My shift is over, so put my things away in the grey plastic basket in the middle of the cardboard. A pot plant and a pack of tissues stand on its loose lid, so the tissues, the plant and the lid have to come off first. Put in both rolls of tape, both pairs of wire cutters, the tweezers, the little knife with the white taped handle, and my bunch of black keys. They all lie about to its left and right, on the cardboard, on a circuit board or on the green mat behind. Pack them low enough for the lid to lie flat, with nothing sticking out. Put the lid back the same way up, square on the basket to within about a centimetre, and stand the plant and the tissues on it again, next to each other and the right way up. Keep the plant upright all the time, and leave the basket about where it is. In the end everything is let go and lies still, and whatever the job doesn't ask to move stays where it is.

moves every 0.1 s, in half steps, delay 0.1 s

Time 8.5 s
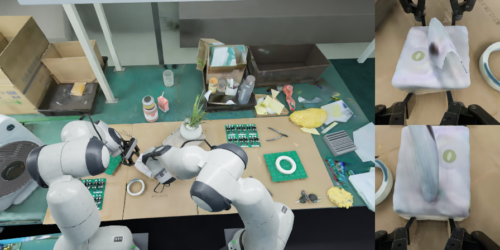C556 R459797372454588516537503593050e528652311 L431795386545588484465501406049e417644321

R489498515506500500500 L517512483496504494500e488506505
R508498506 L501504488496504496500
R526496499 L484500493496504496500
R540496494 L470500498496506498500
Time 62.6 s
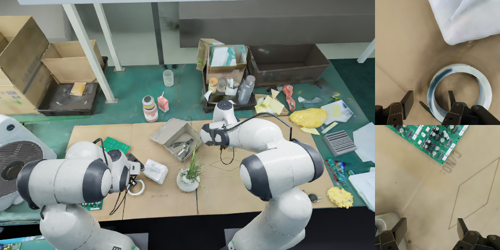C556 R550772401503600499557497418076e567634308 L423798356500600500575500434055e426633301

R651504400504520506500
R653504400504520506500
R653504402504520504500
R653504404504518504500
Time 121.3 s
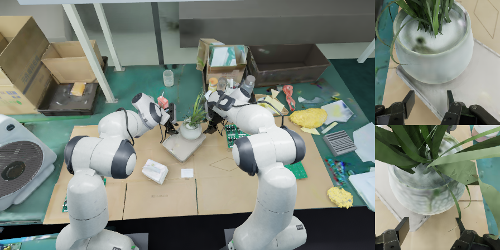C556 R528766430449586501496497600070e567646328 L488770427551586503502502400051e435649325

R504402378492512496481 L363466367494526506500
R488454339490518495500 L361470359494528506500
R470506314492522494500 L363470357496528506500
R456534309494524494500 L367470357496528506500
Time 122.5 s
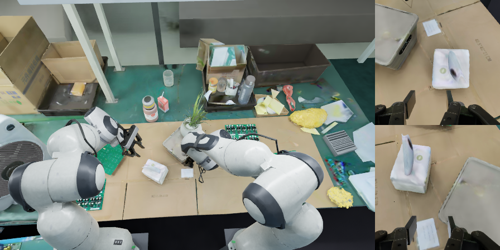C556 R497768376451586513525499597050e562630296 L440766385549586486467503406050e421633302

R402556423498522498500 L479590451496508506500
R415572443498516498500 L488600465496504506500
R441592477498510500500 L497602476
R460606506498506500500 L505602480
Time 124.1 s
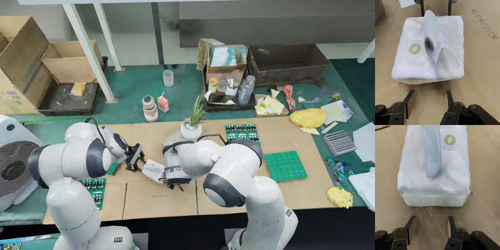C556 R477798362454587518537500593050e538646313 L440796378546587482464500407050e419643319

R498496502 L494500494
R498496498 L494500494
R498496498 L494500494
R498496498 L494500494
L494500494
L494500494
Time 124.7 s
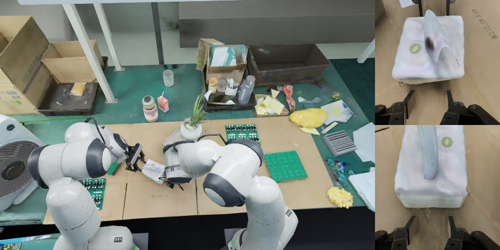C556 R477798363454587518537500593050e538646313 L439796378547587483464501407050e419643319

L496500494
L498500494
L498500494
L500500494
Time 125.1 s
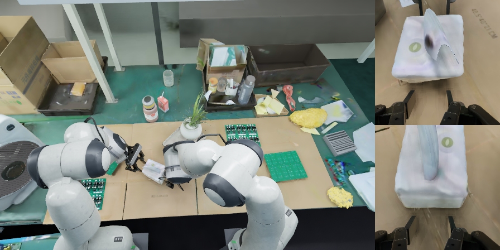C556 R477797362454587518537500593050e538646313 L439796378547587483464501407050e418643319

L498500494
L498500494
L498498496
R490498503 L509498490
R478498507 L519498487
R467498512 L527498483
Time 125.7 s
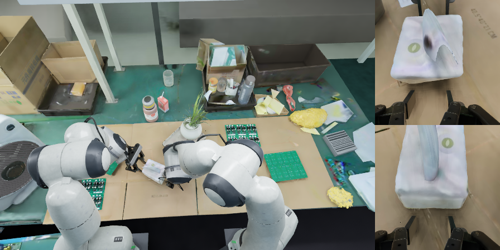C556 R476797363453587519537500593050e538646313 L439797378547587482464500407050e418643319

R461502512 L533498480
R461506512 L533498480
R465514512 L533498480
R467492512 L533470480
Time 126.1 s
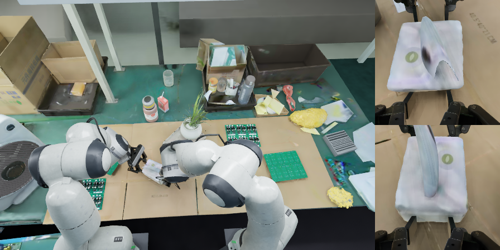C556 R472795364452586519537500593050e537646313 L443797376547586481461500408050e419643319

R467464514 L533444480498494502500
R465422514 L535404478
R463390516 L537370474
R465396514502498506500 L538386466
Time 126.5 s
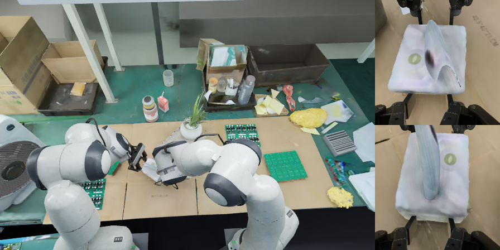C556 R470792365457588518537499593050e539645313 L443792378546587483464501407050e420641315

R470382506502498508500 L542374458494500496500
R474404499502496508500 L545412452492502496500
R474384497502496508500e550444417 L545402450492504496500
R493382514502502508500 L565408475490510497500
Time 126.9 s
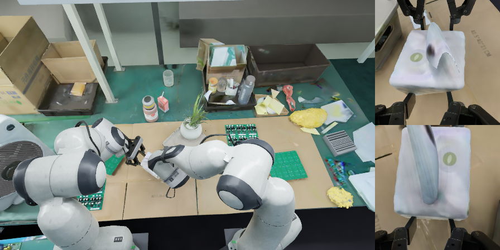C556 R470781367457588519538499592050e546639308 L443777380546588486465503406050e421634304

R514378535502510508500 L586406500490516497500
R537400560502518508500 L614430532490524497500
R554428579502524508500 L633458557490530497500
R561452591502526506500 L641486569488534497500
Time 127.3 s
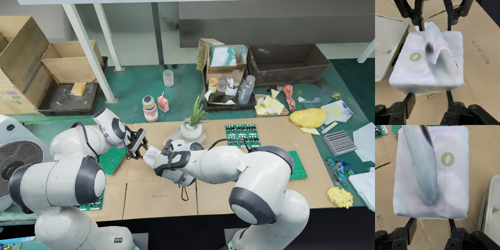C556 R476770372457588521544500590050e553634300 L450764385544588484459504409050e423633300

R563468599502528504500 L642506578486534497500
R563474605502528504500 L640518583486534497500
R560472607504528504500 L638520585484534497500
R551474603504526504500 L626520575486530497500e522586619
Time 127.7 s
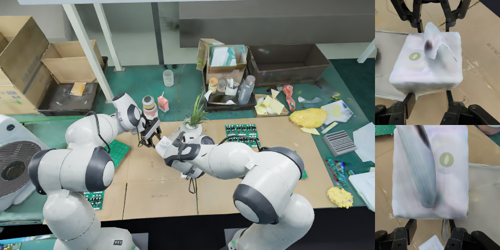C556 R490768383461588527557500582050e556633299 L466762399541589478445504417050e425639312

R539478596504524504500 L615520564486528499500e523586605
R516494575506516504500 L582532538488518497500
R497510556506508504500 L555540515488512497500
R484520541506504504500 L532542498488506497500
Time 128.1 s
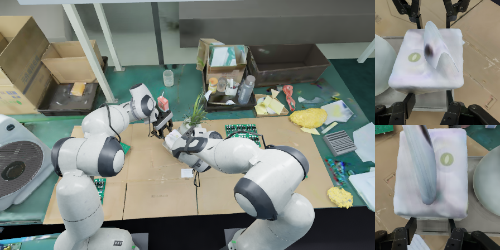C556 R500768391464588531566501575050e558633302 L478766411538588472436503424050e428649326

R478526533506500502500 L523536489490504499500
R480528529 L519526489492504500500
R483528527 L516522491494504500500
R487518525 L516512493496504500500
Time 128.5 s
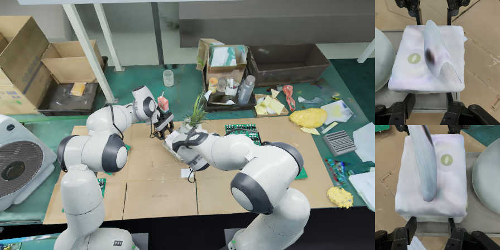C556 R501772392463587532566501575050e557634305 L478772412538587469435501424050e428654331

R489514521 L514506493496504500500
R502510508 L502502504
R516508495 L487498517
R527508485 L477498527
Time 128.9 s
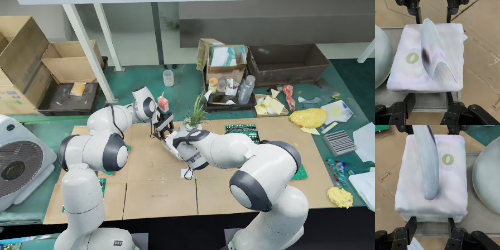C556 R501773392463587533566500575050e556635307 L478774413538587468435500424050e427655332

R537504478 L468498534
R541478474 L466476536
R542448470 L470454534
R554414471502500500538 L462422534498504500537
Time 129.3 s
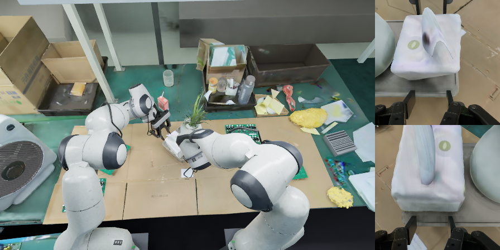C556 R505774390463587533566500575050e558634305 L473773417538587468435500424050e426657334

R568390467500500502538 L452402534500504500537
R599388475500500502536 L430390530500504502537
R629394485500500502524 L411386525500502502522
R643408493500502502511 L403388519500502502509
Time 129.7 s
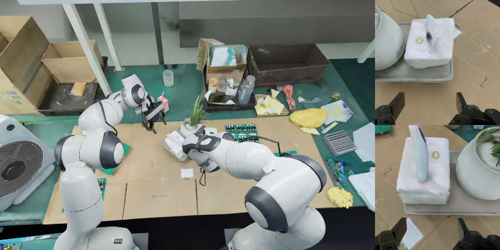C556 R514761389463587533566499575082e565629291 L464760422538586467435500424083e423656333

R642418501 L401392517
R616438502 L421412512
R590452503 L441430509
R552474497 L472458503
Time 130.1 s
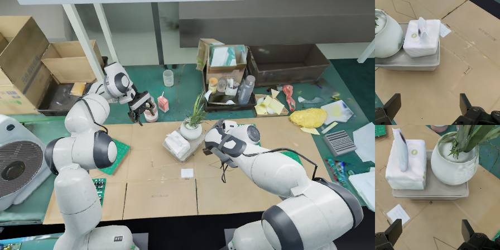C556 R533749391461586534566500575088e573627276 L448745425539586468435501424087e418655332

R526488495 L494478500
R512498493 L506490496
R508500492 L508494496
R508500494 L508494496
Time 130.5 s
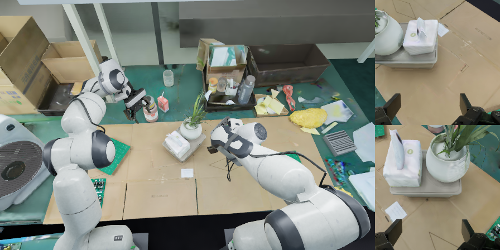C556 R537747391461585534567500575088e574627273 L445742426539586468435501424087e417655331

R508498494 L508494496
R508498494 L508494496
R508498494 L508494496
R508498494 L508494498
R508498494 L504496500
R506498496
R506498496
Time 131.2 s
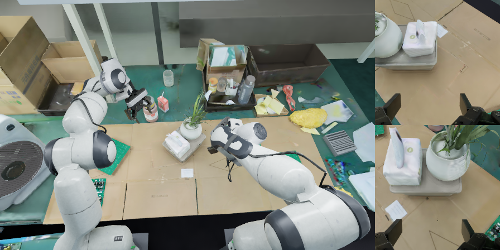C556 R538747391462586534567500575088e574627273 L447741426538586467434500425087e418655332

R502496496
R500498498
hold
hold
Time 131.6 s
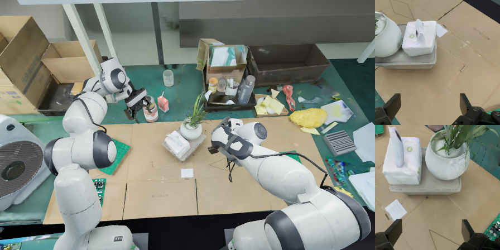C556 R538747391462586534567500574088e574627273 L446741426537587467434500425087e418655332

hold
hold
hold
hold
hold
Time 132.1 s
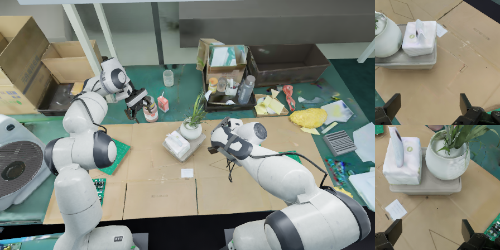C556 R538747391462586534567500574088e574627272 L446741426537587467434500425087e418655332

hold
hold
hold
hold
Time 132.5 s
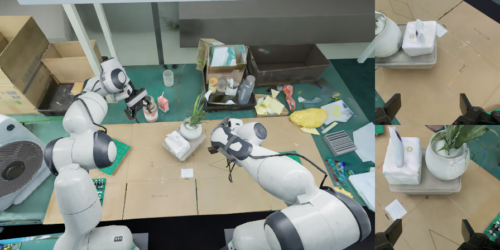C556 R538746391463586534567500574088e573627272 L446741426537587467434500425087e418655332

hold
hold
hold
hold
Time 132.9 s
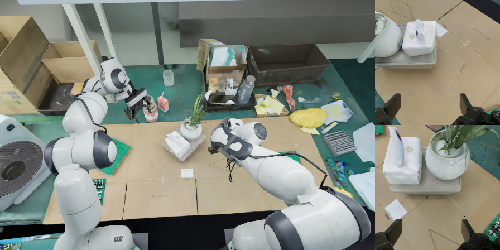C556 R538746390463586534567500574088e573627272 L446741426537587467434500425087e418655332

hold
hold
hold
hold
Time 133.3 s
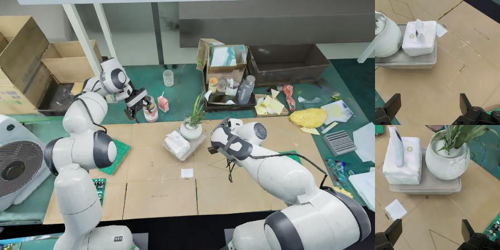C556 R538746390463586534567500574088e573627272 L446741426537587467434500425087e418655332

done
